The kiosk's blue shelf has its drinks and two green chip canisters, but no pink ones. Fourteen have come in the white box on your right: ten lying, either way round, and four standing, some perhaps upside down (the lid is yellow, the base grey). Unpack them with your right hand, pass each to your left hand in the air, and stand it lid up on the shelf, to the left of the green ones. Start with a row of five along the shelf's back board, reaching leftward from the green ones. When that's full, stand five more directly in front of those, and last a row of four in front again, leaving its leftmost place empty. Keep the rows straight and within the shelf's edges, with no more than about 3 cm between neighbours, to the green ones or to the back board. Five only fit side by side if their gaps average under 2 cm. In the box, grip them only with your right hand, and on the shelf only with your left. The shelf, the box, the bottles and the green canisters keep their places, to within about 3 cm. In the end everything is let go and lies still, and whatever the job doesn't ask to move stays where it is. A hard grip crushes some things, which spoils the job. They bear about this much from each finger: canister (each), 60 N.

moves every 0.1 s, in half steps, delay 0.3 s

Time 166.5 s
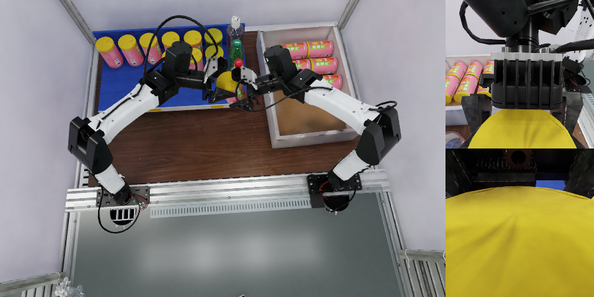C571 R504694364411545501500498600089 L509683363596530500500498400068

R575492521503504492500 L414482530498482506490
R606488539511506489500 L378476554495468510490
R624502558519508481500 L344472582493446516490
R630520569522506473500 L334476593491432519490
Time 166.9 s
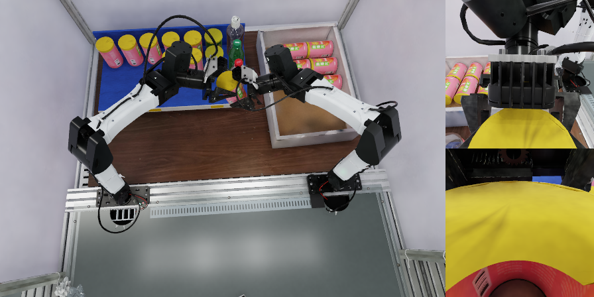C571 R506695365411546502502499600089 L508683364596529500501498400068

R630542569522504465494 L330492593484424525490
R632558569521504459494 L330504593480418525490
R634574565519502455495 L322508589478414525490
R638586561515502451500 L314502582482412523490
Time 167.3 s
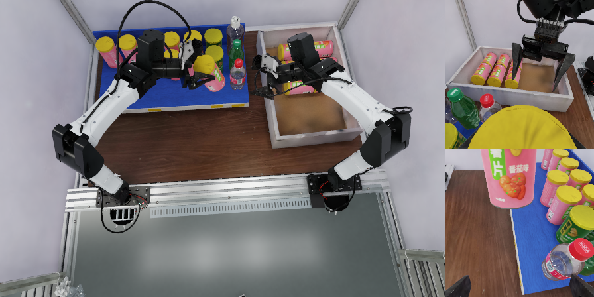C571 R522693375415551513510491599089 L491678375593531518520497402068

R645592552509498450500 L307502570485410521490
R647588544507496448500 L302502561487410521490
R650586534503492450500 L304522557487412519490
R651588524499488450500 L308544558487414517490
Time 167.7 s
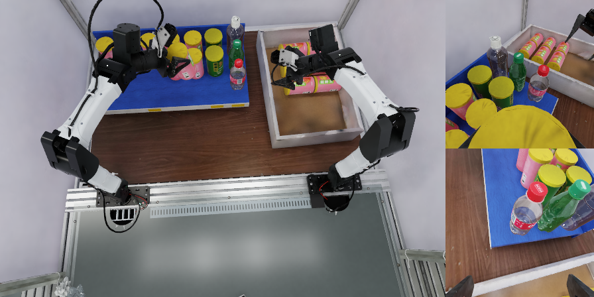C571 R544700388428565526514476596084 L465680391573545551560493420068

R650594512493484451500 L342588562489426515490
R650600504489482453500 L373632566491438513490
R629606496487480459500 L422656565493456512490
R607608493484480463500 L451654571497470508490
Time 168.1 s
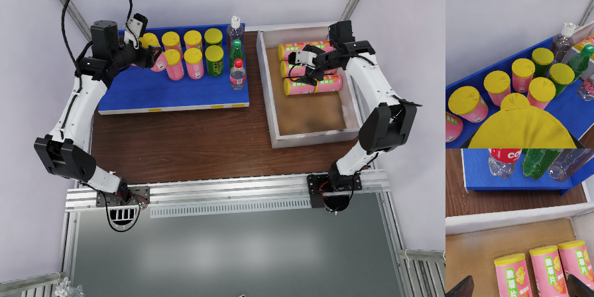C571 R567710397445578531509469595084 L440683402545553572587495450068

R563594492488482475500 L472612560504480504490
R531584492487484483500 L481568549510486503490
R511560487491488491500 L482520533514490503490
R505546484490492495500 L483496521514492503490
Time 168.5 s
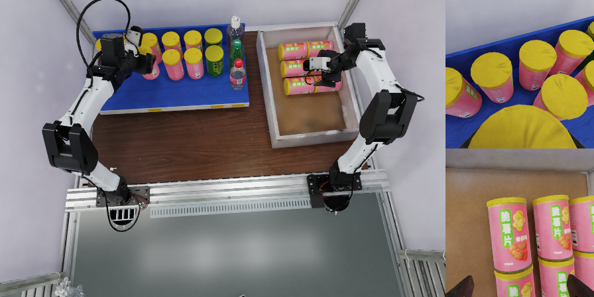C571 R586723400460588526499471596084 L430708410528562574595496468068

R501538480490494499500 L481496511508494503490
R501536478488496499500 L482504503504494502490
R499536478488496501500 L482510499500494504490
R499536478488498501500 L482512497500494504490
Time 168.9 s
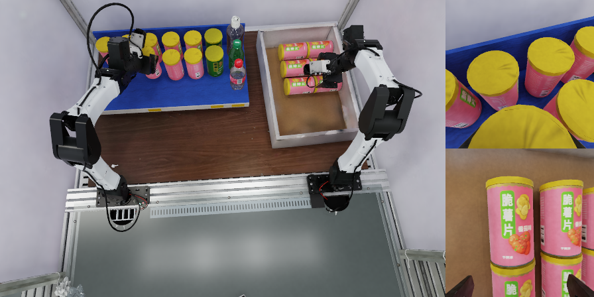C571 R589728401464590525493471596084 L430712415526558577595497470068

R499532480488498501500 L482512497498494504490
R499522486492498501500 L486508497
R500508494 L492498499
R500500494 L496498500
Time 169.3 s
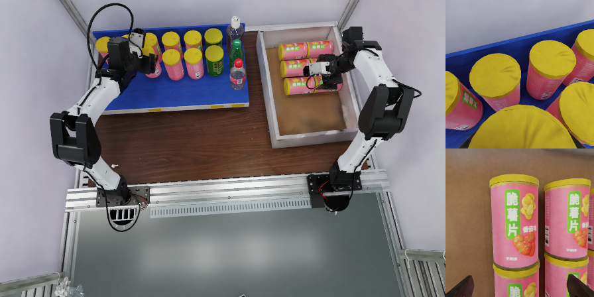C571 R589729400464591523492473596084 L429712416525557578596498471068

R500498496 L496498498
R500496498
R498496498
R498496498
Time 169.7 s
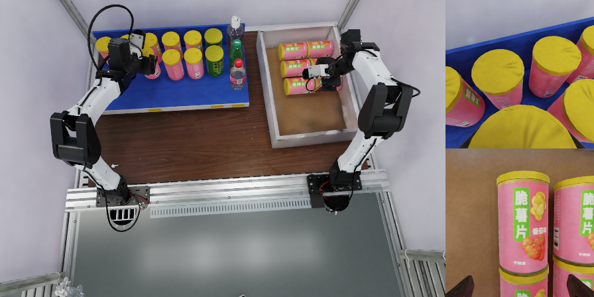C571 R589733399464591520491476597084 L428714415523558578596499472068

R498496498
R498496498
R498496500
R498496500
R498496500
hold
R491518507 L504512506
R483538515 L505526512
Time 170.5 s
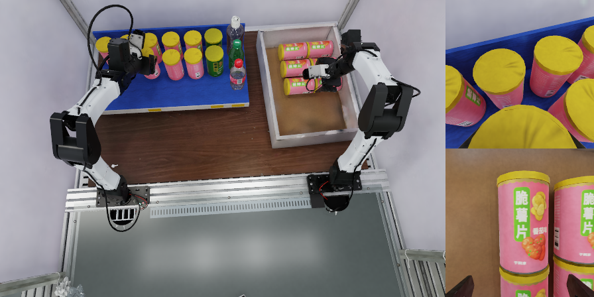C571 R589733399464591519491476597084 L428714415523558578596499473068

R471570520 L507536516
R462592530 L510546525
R458598531 L510552525
R460588531 L509552521
R474556528506504498495 L507540514
R485534517502504498495 L507526512
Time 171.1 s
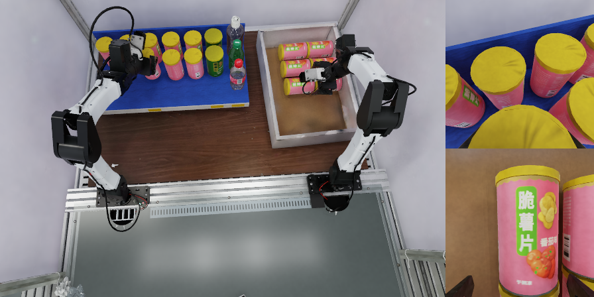C571 R586741400463591518491477597084 L428717416523558578596499473068

R491518513502504498494 L507516512
R493512510 L507516512
R493512508502502496494 L507518510
R493512508 L507520510
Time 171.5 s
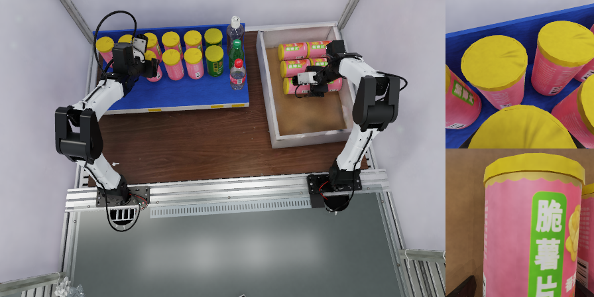C571 R583749402462591519492476597080 L428721417523559578596499473068

R496512504500500496485 L505518508
R498512502498500496487 L502512504
R502508500498500498491 L502500502502500498514
R504508500498500498493 L502498500500500500510
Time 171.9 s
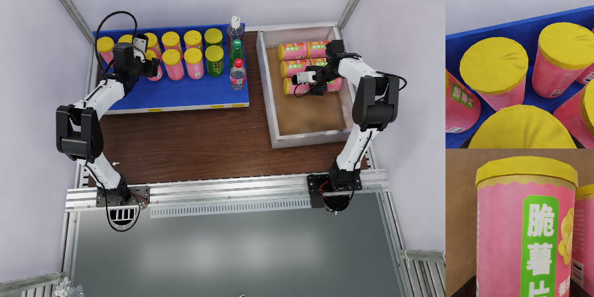C571 R582749403463590520492475597072 L428722418523558578596499473068

R504488498498500498493 L502500500500500500508
R504470496498500498493 L500504496
R505434486 L497488484
R505400478 L494474470
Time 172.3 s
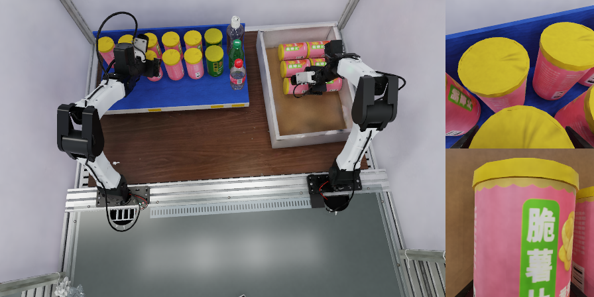C571 R582749403463591520492475597068 L428722419523557579596499473079

R488354461508504503490 L486440443
R469314450518508507490 L477406416
R421304453533520520490 L502376404500510496500
R381322456542530531490 L531370400501520492500
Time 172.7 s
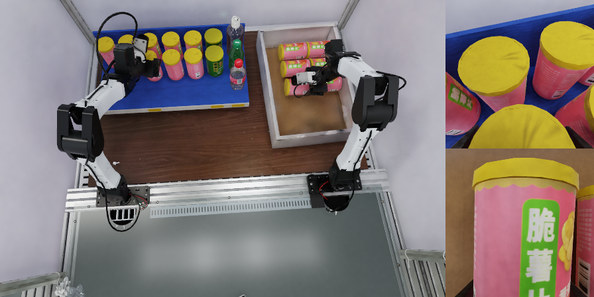C571 R583747401465592517493480598068 L428722418523558579596499473078

R359358451539536547490 L578402405495538488508
R357380455536538560490 L614432411491552483508
R366378463533538574490 L648440411491564479513
R370364467535538584490 L658436406495570478508
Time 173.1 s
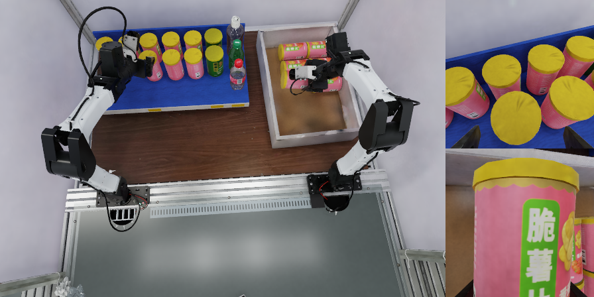C571 R571723392461586531500466594068 L428704407525553581596499471079

R370352462530530594490 L653422398500570476505
R371346454526524600490 L647410391504570474500
R375346448517516607490 L642406383504570474500
R378346442511510611490 L638408379504572474500
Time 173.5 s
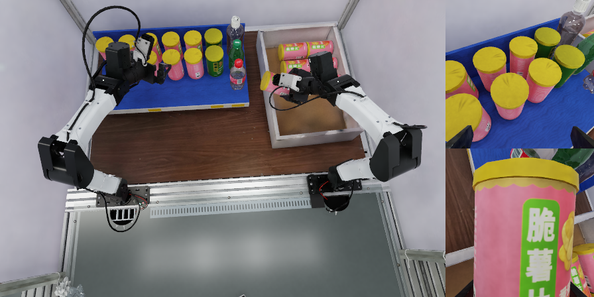C571 R550714381445570545523461589068 L447698396549553569585489448092

R374356442503502612490 L634412374502572474500
R367360443499496614490 L631416370500572474500
R368390465500494600490 L624428380499564478500
R372422490501496584490 L619438394497558480500
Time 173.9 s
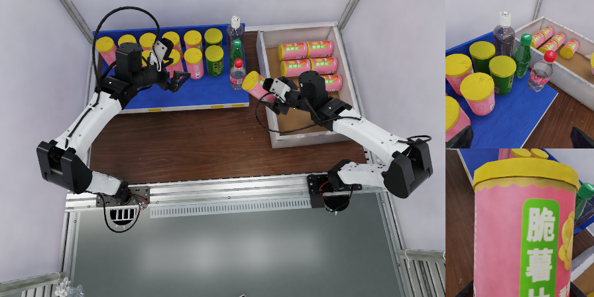C571 R531704369425544550542473587068 L468689383573545550563481425092

R407440512506500563490 L595458428497542486500
R439440520513504549490 L577478459497528490500
R473416518517506541490 L545486481496516494500
R489402513522506535490 L525480488498510494500
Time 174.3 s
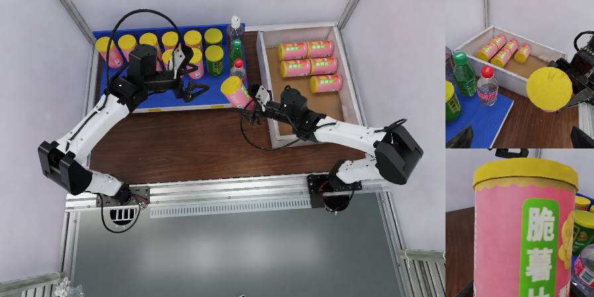C571 R510703361412520543543497590068 L486680367589537527537478410092

R497404508520504529490 L513470489500508494500
R500414506518502525490 L509466487503508492500
R500422504517502523490 L509468487503508492500
R500424504517500521490 L509472487500508494500
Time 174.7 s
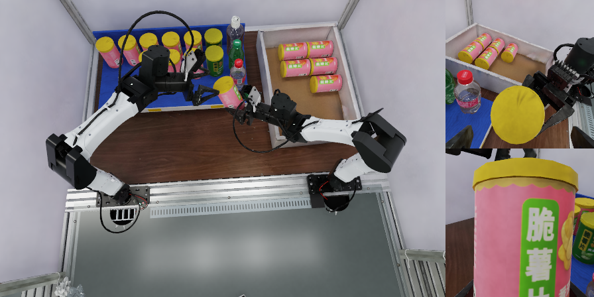C571 R505705363411514544545502589068 L492682365590537520531475408092

R500430504515500519490 L507476486502508494500
R500440502511500515490 L505482488500506496500
R500450502509500511490 L503496490
R502460502507500509490 L500502494
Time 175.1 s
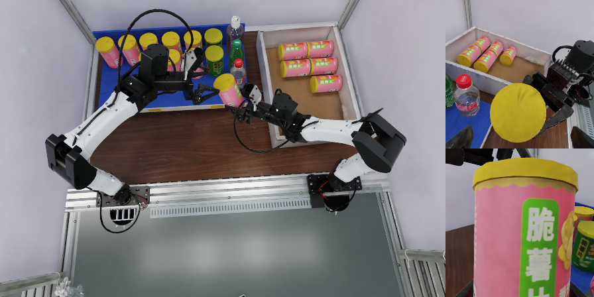C571 R505701364411508545546501589068 L493679365592535520529475408092

R502478502504500504490
hold
R498512500
R498514500
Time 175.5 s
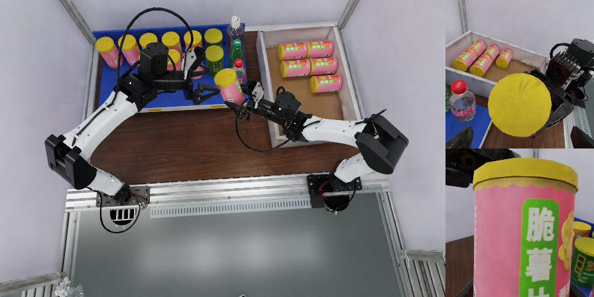C571 R505694364411500545545500589068 L494678364593534517527475407092

R498512500
R500512502
R500512502
R498512500
R498510500
R498510500
R500506502
R500504502
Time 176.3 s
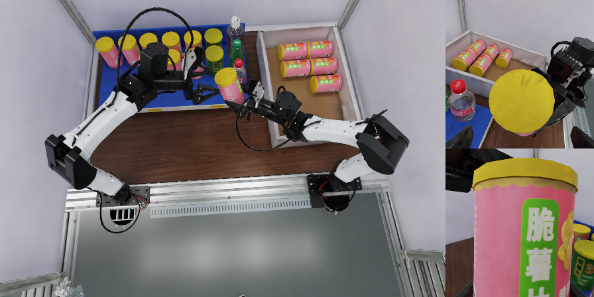C571 R505694363411499545545500589068 L494678364593534517527475407092

hold
hold
hold
L518506505498500502500
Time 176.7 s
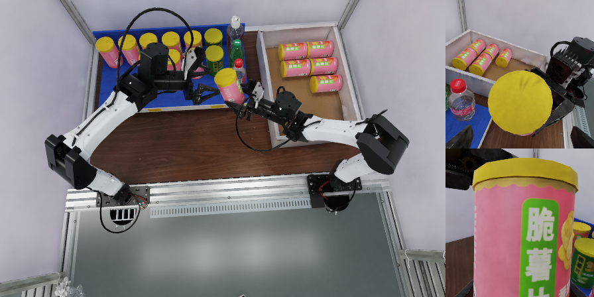C571 R505694364411500545545500589068 L494678363592534517527474407092

L536512508494502502500
L559520512492502501500
L575530519490502501500
L571536523492500501500
L565526524
L541508523502494498494
L525492522506494496494
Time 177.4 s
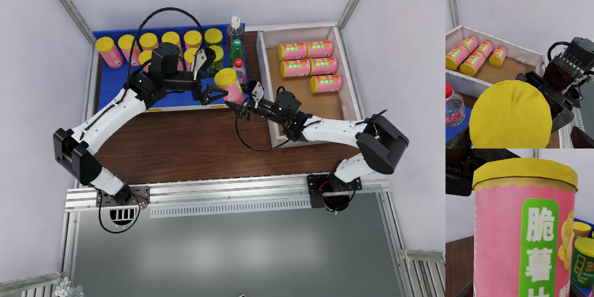C571 R505694364411500545545500589068 L502681363592536512524470408092

L513486519506494494489
L509488519506496494493
L509492517506496496489
L509492513506498496493
